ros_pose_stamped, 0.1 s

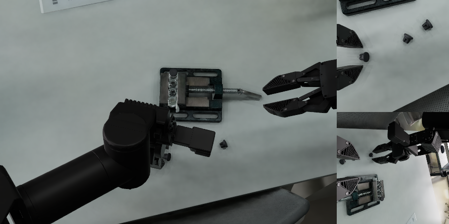R 444 -207 192, 16 82 -54, 96 -27 -12, 34. L 419 24 21, -5 -9 -99, -89 45 0, 34. Camera 158 66 1095, 31 -7 -95, -22 -97 0
right_pose: {position: {x: 0.4445, y: -0.2072, z: 0.1917}, orientation: {x: -0.718, y: -0.507, z: -0.346, w: 0.329}}
right_gripper: {position: 0.0336}
left_pose: {position: {x: 0.4192, y: 0.0236, z: 0.0210}, orientation: {x: 0.522, y: -0.851, z: 0.027, w: 0.044}}
left_gripper: {position: 0.0339}

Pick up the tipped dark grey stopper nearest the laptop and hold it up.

right_pose: {position: {x: 0.4446, y: -0.2073, z: 0.1919}, orientation: {x: -0.717, y: -0.507, z: -0.346, w: 0.330}}
right_gripper: {position: 0.0342}
left_pose: {position: {x: 0.4184, y: 0.0229, z: 0.0153}, orientation: {x: 0.522, y: -0.852, z: 0.027, w: 0.044}}
left_gripper: {position: 0.0331}
